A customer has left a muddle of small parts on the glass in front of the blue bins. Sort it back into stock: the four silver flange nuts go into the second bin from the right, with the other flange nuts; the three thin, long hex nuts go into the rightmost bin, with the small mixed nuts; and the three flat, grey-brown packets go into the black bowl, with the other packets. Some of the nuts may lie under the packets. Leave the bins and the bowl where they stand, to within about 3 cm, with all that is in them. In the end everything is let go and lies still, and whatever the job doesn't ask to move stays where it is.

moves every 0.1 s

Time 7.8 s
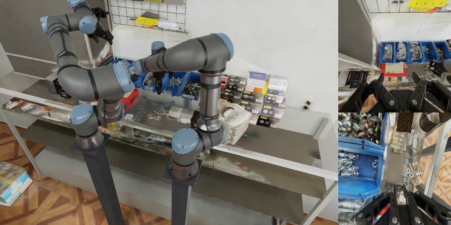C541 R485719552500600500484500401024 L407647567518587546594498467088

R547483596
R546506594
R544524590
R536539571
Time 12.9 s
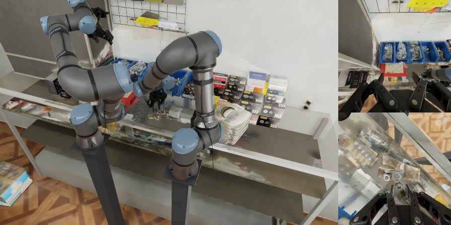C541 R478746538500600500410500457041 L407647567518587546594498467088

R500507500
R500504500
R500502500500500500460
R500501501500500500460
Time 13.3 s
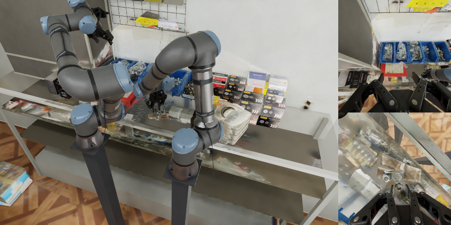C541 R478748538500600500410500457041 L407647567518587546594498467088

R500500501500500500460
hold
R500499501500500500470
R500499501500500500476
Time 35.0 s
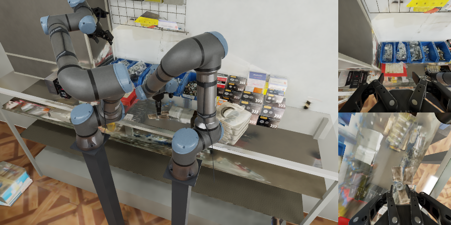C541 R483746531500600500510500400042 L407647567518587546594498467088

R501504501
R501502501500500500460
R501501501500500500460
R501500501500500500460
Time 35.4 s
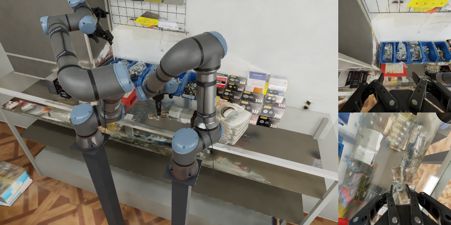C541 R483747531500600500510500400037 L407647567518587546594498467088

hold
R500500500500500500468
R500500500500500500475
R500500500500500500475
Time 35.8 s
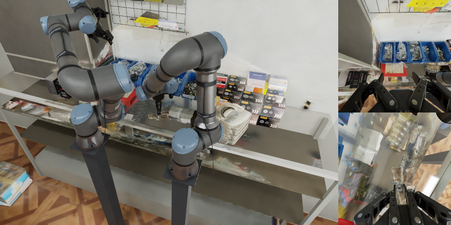C541 R483747531500600500510500400025 L407647567518587546594498467088

R500489500500500500475
R500479500
R500453501500502500490
R500431502500504500490
R507415514500508500490
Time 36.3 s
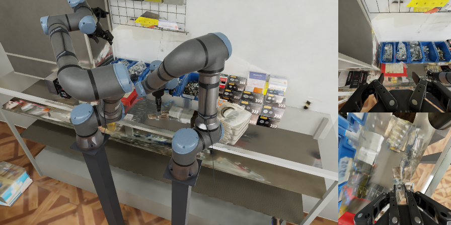C541 R483738531500600500508500400025 L407647567518587546594498467088

R513405525500512500490
R526416547500516500490
R536430566500518500490
R545453582500518500490
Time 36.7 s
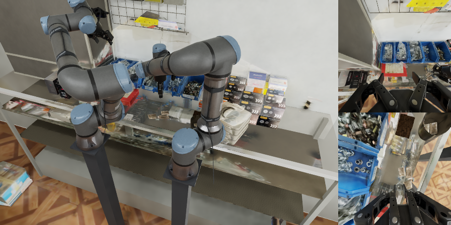C541 R488718542500600500497500400025 L407647567518587546594498467088

R551473593500517500490
R553498595500513500490
R552518594500508500490
R543536577500505500490
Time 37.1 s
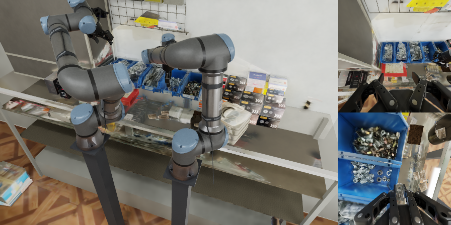C541 R498714561500600500486500401025 L407647567518587546594498467088

R534549560
R522548540
R514543524
R507533513
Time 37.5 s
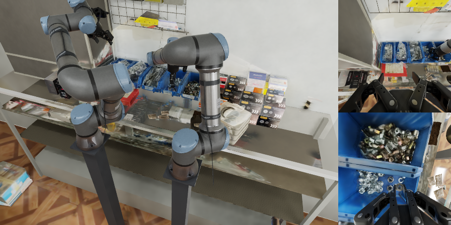C541 R506726575500600500483500401025 L407647567518587546594498467088

R504524507
R502515503500500500514
R501509501500500500512
R500505500500500500512
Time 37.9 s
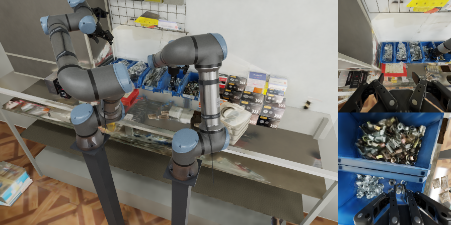C541 R507730577500600500483500401025 L407647567518587546594498467088

R500503500500500500512
R500502500500500500511
hold
hold
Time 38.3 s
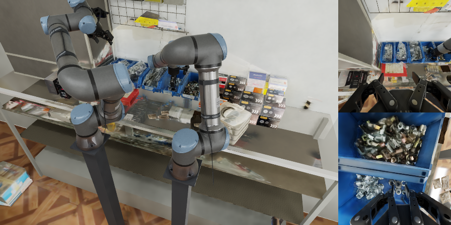C541 R507731577500600500483500401037 L407647567518587546594498467088

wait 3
R500489499
R499479498
R495458485
R491439474
R482441449500519500531
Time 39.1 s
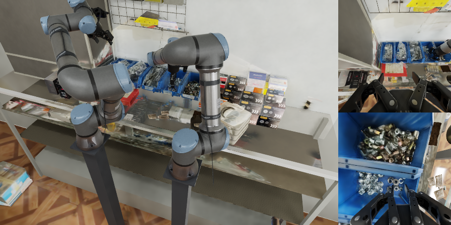C541 R507725575500600500483500401037 L407647567518587546594498467088

R475449428500538500531
R472474416500559500531
R471495411500573500531
R473522416500582500520
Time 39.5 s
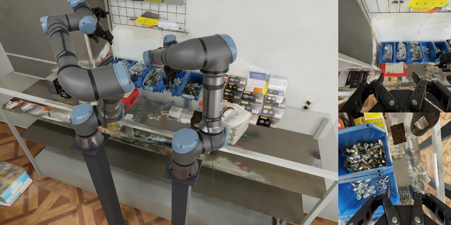C541 R500715556500600500445500416065 L407647567518587546594498467088

R474543421501588500505
R478559433501581500500
R481569443501574500500
R486566455500556500500
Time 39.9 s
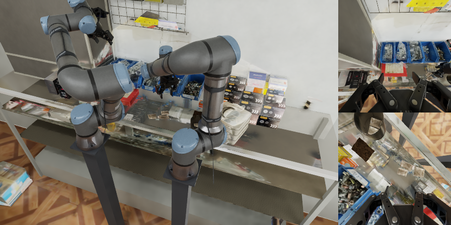C541 R495726540500600500407500463068 L407647567518587546594498467088

R490558466500538500500
R494542478500522500500
R496529486500511500500
R497517492500505500500
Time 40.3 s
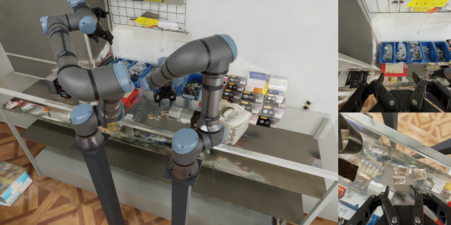C541 R493737534500600500401500487068 L407647567518587546594498467088

R498509496
R498505498
R499502499
hold
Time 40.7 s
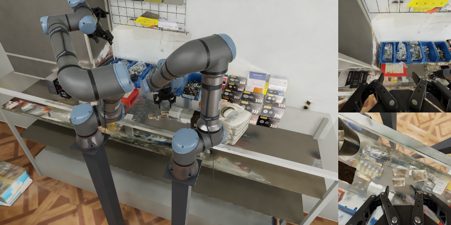C541 R493739533500600500401500488068 L407647567518587546594498467088

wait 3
R499509502
R499518503
R500524503
R500527503
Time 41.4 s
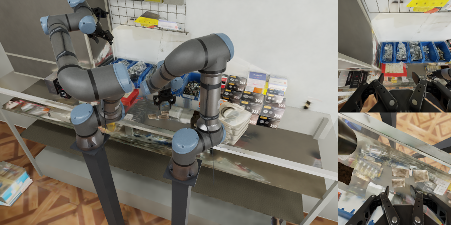C541 R492743534500600500401500488068 L407647567518587546594498467088

R500525502
R501521501
R501516500
R501512500
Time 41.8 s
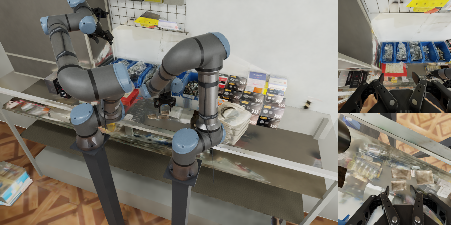C541 R492747534500600500401500488068 L407647567518587546594498467088

R501508500
R501505500
R501503500500500500460
R501501501500500500460
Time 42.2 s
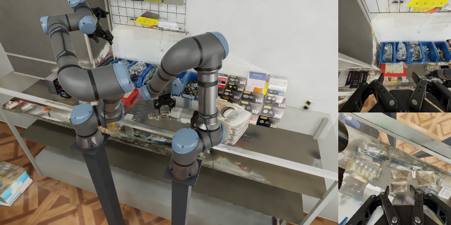C541 R492749534500600500401500488068 L407647567518587546594498467088

R501500501500500500460
hold
R500499501500500500460
R500499500500500500460
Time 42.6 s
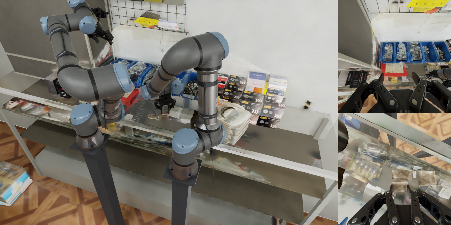C541 R493750534500600500401500488046 L407647567518587546594498467088

R500499500500500500460
R500489500500500500460
R500478500
R505453497500492500490
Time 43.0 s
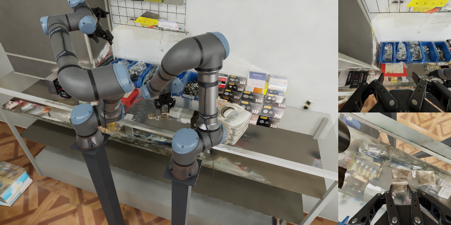C541 R493747534500600500401500488046 L407647567518587546594498467088

R510431493500483500490
R529423480500464500490
R546421467500448500490
R567440453500434501490
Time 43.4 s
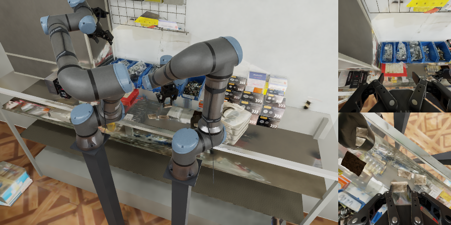C541 R497733531500600499405500470046 L407647567518587546594498467088

R581458443500424501490
R591477435500425500490
R597490431500427500490
R598508429500444500490
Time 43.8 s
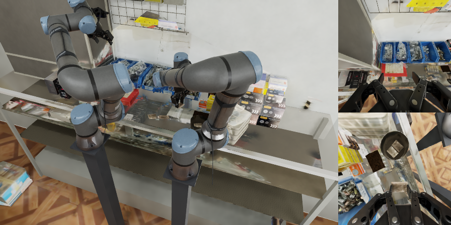C541 R515723519500600500436500423046 L407647567518587546594498467088

R598523429500459500490
R582539440500474500490
R563551453500486500490
R540550470500493500490
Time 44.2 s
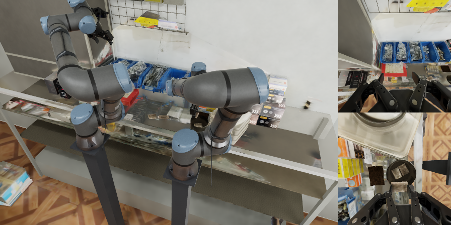C541 R538730503500600500465500406046 L407647567518587546594498467088

R524545481
R513534489
R507525494
R503516497500500500514
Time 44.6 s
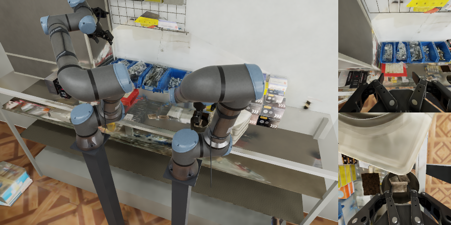C541 R543739500500600500467500406046 L407647567518587546594498467088

R501510499500500500511
R501506499500500500511
R500503499500500500511
R500502499500500500511
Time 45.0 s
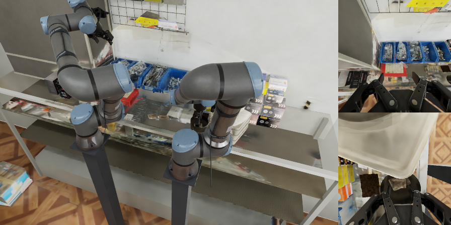C541 R543741499500600500467500406058 L407647567518587546594498467088

hold
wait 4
R499490501
R498480501
R487459507
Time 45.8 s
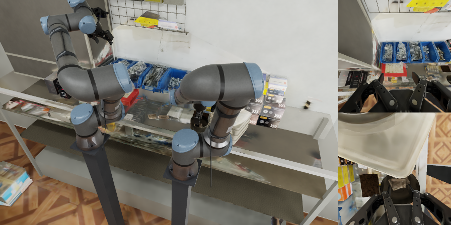C541 R543740499500600499467500406057 L407647567518587546594498467088

R475442513
R452442523501496500493
R433447532501492500493
R416465539501486500493
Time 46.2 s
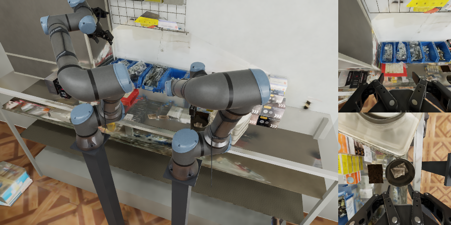C541 R535728503500600500468500405057 L407647567518587546594498467088

R405481543500481500490
R402503545500478500500
R402520544500476500500
R413533540500479500500
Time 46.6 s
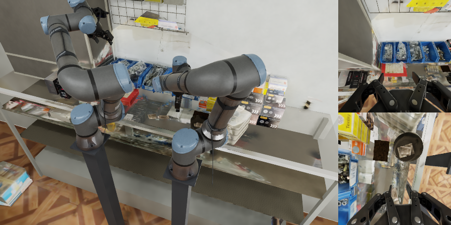C541 R510726515500600500486500401048 L407647567518587546594498467088

R424541534500482500500
R443540526500488500500
R457536519500493500500
R472527512500496500500
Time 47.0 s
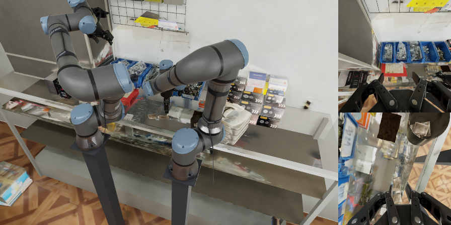C541 R495735522500600500498500400048 L407647567518587546594498467088

R482520508
R489512505
R494507503
R497503502
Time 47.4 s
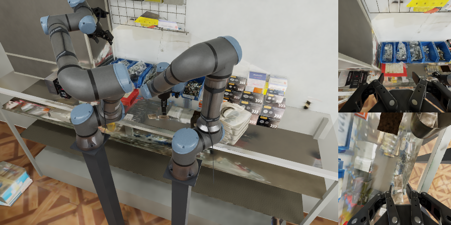C541 R492739523500600500499500400048 L407647567518587546594498467088

R498501501
hold
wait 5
R501509500
R501518500
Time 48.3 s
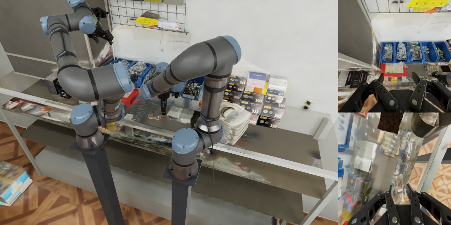C541 R491739523500600500499500400048 L407647567518587546594498467088

R501525500
R501529499
R501526499
R501523499
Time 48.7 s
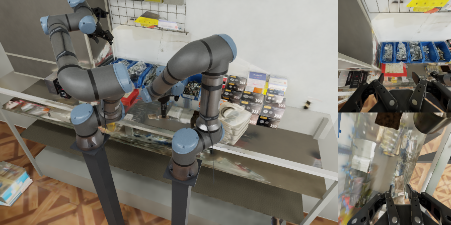C541 R491745524500600500499500400048 L407647567518587546594498467088

R501517499
R501513499
R501509500500500500489
R501506500500500500489
